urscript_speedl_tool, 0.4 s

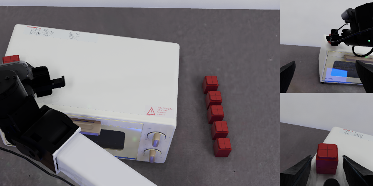R -184 685 496, -28 37 89, 95 -1 30, 48. L -284 648 230, 18 4 98, 97 -20 -17, 93. Camera 921, 7 83 56, 100 -9 0

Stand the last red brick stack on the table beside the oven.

speedl(in_tool([-0.017, 0.000, 0.024, 0.00, 0.00, 0.00]), a=5) # right
rq_move(124) # right
speedl(in_tool([0.000, 0.000, 0.000, 0.00, 0.00, 0.00]), a=5) # left
rq_move(2) # left
